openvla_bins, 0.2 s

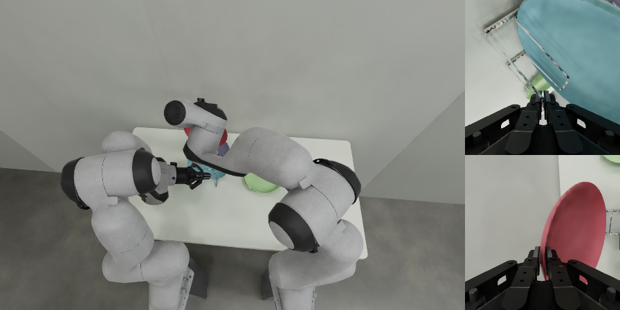R -115 -159 1041, 14 -13 98, -13 98 15, 7. L -119 97 1203, 88 5 47, 13 -98 -13, 3. Camera 1181, -2 -51 -86

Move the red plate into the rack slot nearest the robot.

128 133 132 128 128 128 1 128 128 128 128 128 128 0
